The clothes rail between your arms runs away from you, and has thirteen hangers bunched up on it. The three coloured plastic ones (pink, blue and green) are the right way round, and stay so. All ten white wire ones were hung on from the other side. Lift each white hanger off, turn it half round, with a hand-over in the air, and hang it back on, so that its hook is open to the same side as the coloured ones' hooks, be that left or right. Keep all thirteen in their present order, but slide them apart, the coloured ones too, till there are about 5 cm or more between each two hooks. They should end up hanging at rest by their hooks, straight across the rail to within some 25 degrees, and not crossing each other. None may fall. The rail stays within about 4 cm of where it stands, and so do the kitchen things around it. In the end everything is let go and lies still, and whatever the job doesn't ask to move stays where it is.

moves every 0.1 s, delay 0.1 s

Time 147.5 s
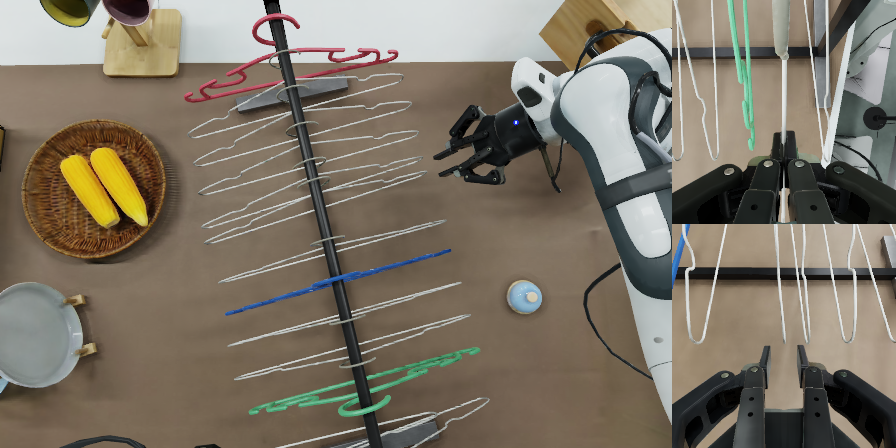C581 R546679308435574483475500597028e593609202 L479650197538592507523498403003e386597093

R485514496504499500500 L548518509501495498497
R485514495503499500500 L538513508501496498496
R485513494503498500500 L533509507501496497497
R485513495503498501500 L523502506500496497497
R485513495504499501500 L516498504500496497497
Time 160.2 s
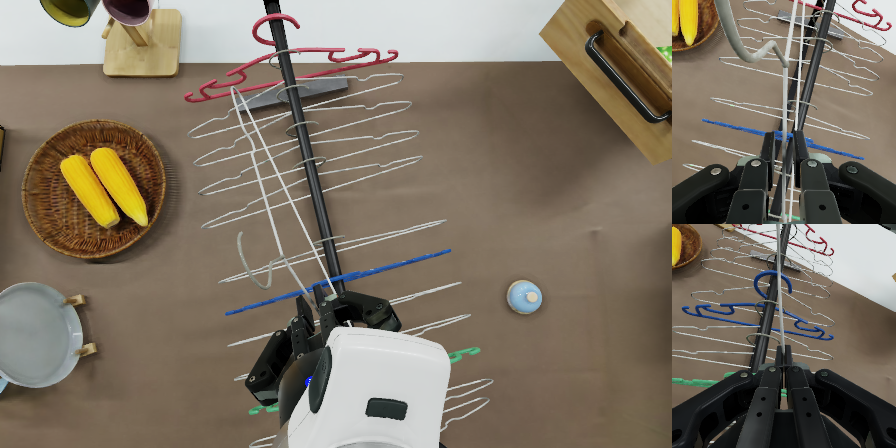C581 R516628225488565576590474536003e586610077 L497606252484586549586488549010e433585133

L502502498
L502502498
L502502498
L502502498
L502502498
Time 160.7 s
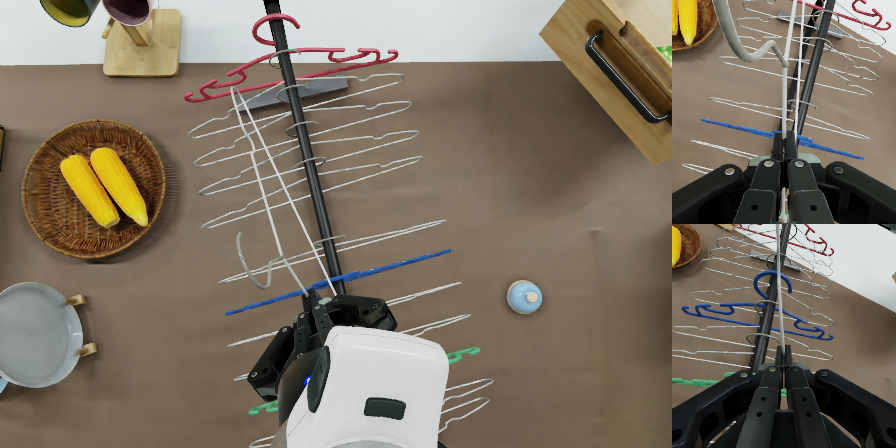C581 R516628225489564576590474536003e586610077 L497606252485586549586488549003e433585133

L502501498
L502501498
R500499500501500500517 L502500498
R500499500501500500517 L502500498
R500499500501500500516 L502500498
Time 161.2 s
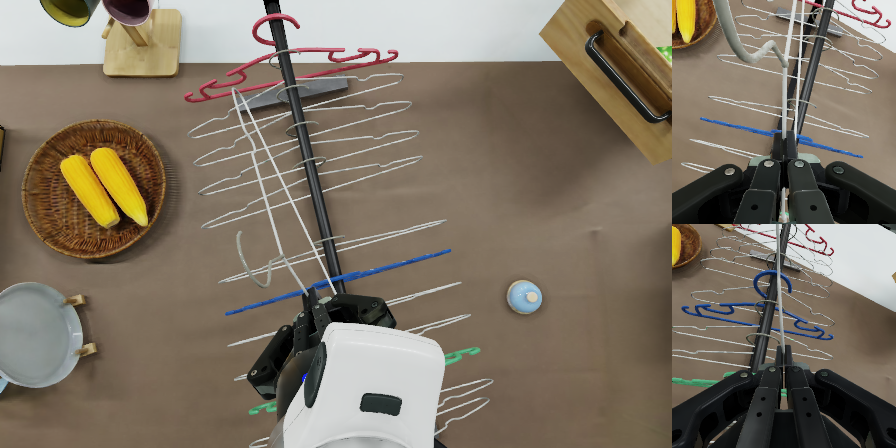C581 R516628225489565576590474536009e586610077 L497607252486587548587487548003e433585133

R500500500500500500505 L498498501
L496497503
L496498504
L495498504
L495498504
L496498504
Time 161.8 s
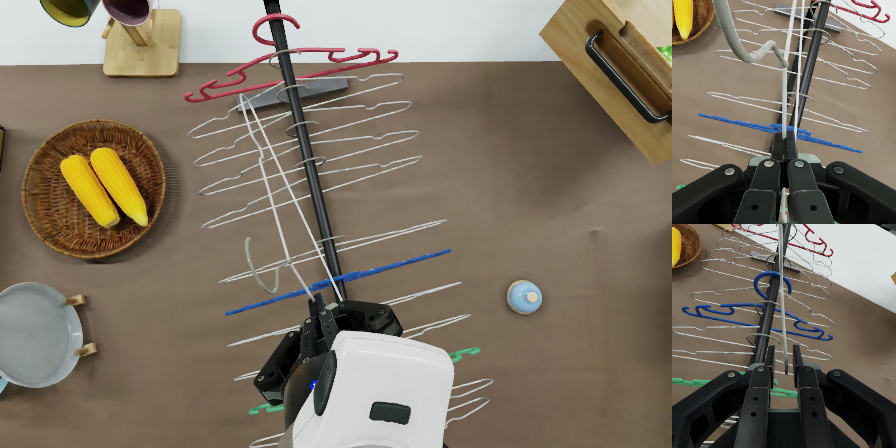C581 R516627225489564576590474536020e586610077 L498607251486587548587487548003e433585132

L497498503
L498498502
R501496494 L497495507
R501490487 L495493513
R506485481500499500500 L485494515500502500497
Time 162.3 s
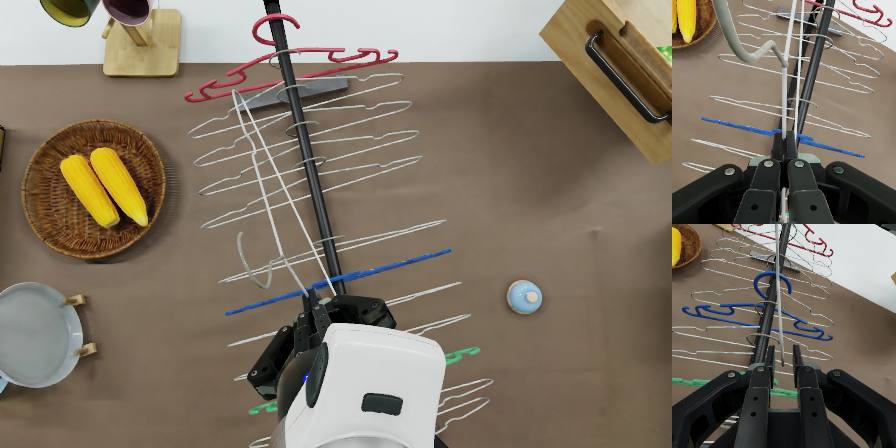C581 R516627225489564576590474536020e587610077 L497607252485586548587488549003e433585132

R511481475499498500500 L476495515498504500497
R527487479497490501500 L462498510497512501497
R524493484497490500500 L470502504497512500497
R536503490496483500500 L463507497496517501497
R545510494494476500508 L457509490497523504497
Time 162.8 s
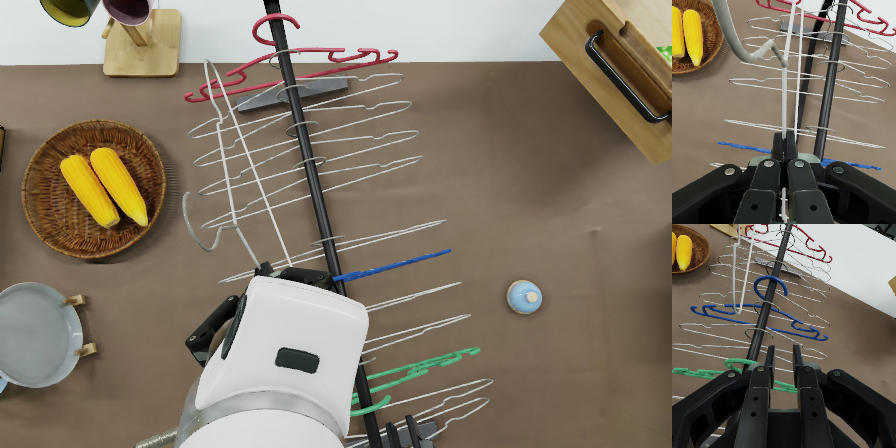C581 R521620220483564575588475541020e595612075 L484604258487587548591491541003e430584131

R555512497494470502508 L448511486497527506497
R557514497494465504508 L444511484498530506497
R555516496494463504500 L444512483498531506497
R550517495494462504500 L448514484498531505497
R548517493494462504500 L452517485498532505497
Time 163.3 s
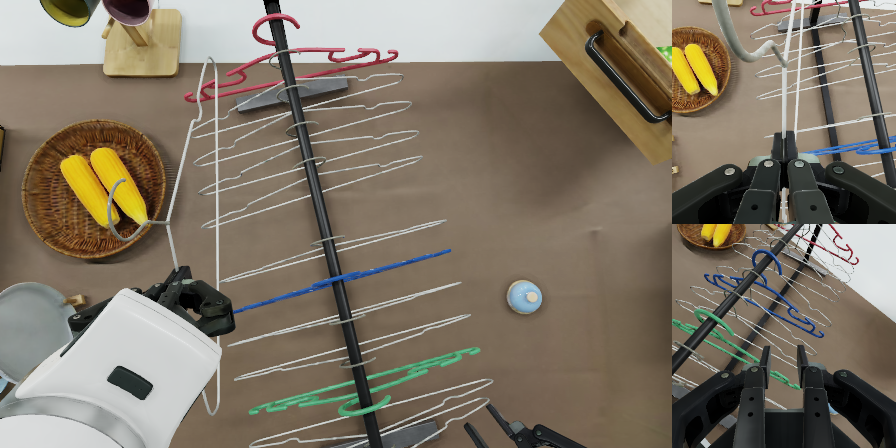C581 R543622222459568561570481569028e619608078 L463604257496588548600502506003e426585119

R546517491494461504500 L458520488498533505497
R545517491495461504500 L463522489498533504497
R542521491495461503500 L468524491499533504497
R540525492495461503500 L472525492499534503497
R538534494495462503500e541486548 L476527493499534502497
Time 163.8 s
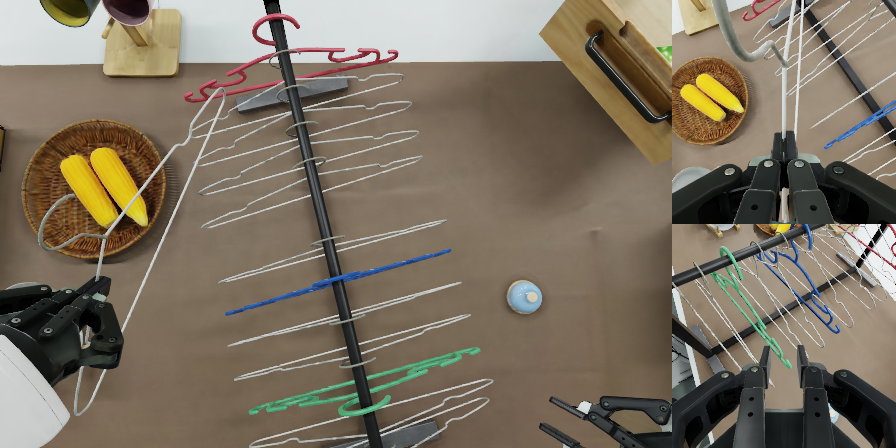C581 R564628221434568532535490593028e639607087 L442607255506588547593512466003e419585111

R537542497495462502500e537481555 L479528494499534502497
R537552497495461502500 L483530496499535500497
R537559497494461502500 L487531497498535499497
R534567497494464502500 L490534499498535498497
R531573496495467502500 L493537500497535497497
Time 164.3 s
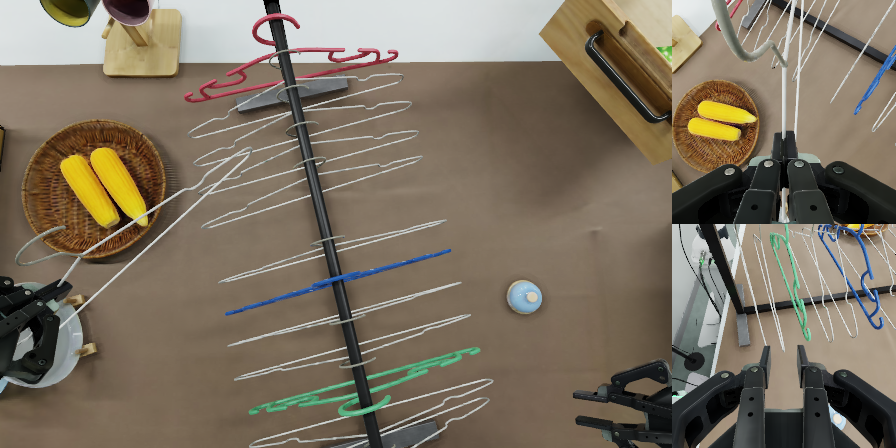C581 R582648218425566493488497599028e652603104 L428615254521589541567518428003e411585111

R514567494497476501500 L506551507497532497497
R498558491498484501500 L518563512496529497497
R480544487499490500500 L541569522496522497497
R468538486500493500500 L557570531496516497497
R466532487501495501500 L573560535496511497497
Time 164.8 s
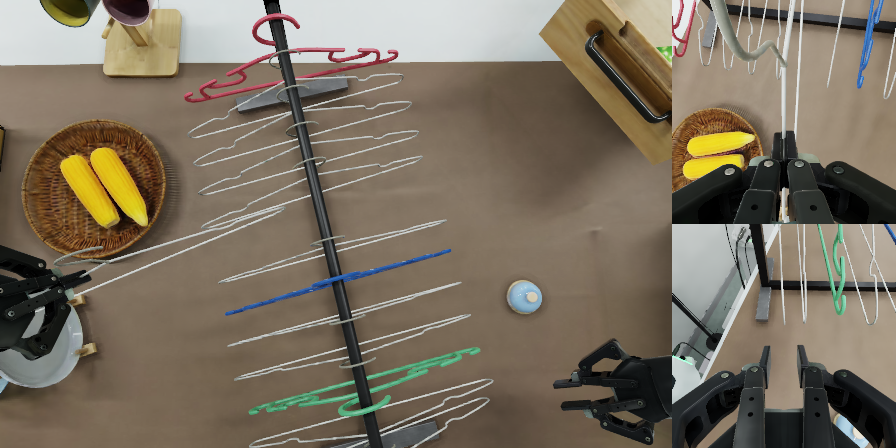C581 R584667217427565477471501596028e654599117 L428631259532589533543517411003e406583118

R467527488502496501500 L582551535497509498497
R470523489502497502500 L584542532497506498497
R471520490502497503500 L583534529497505498497
R472519491501498503500 L577529526496502497497
R472519491501498503500 L573527524496500497497
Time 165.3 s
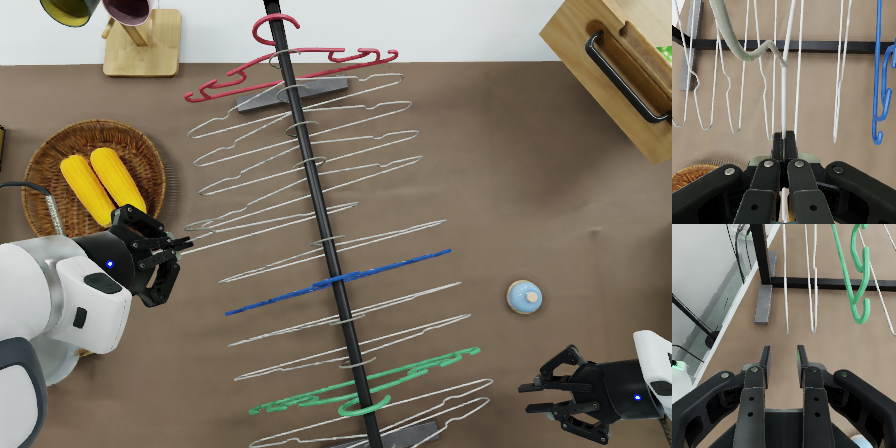C581 R575676213429566476470502595028e654598119 L453647271535589530533518407003e409582134

R475517492501498503500 L563525520495499497497
R478515492501497503500 L556524516495499497497
R481513493501497502500 L546522511495499498497
R482512494501498502500 L539519508496498498497
R482511494501498502500 L529515504496498499497
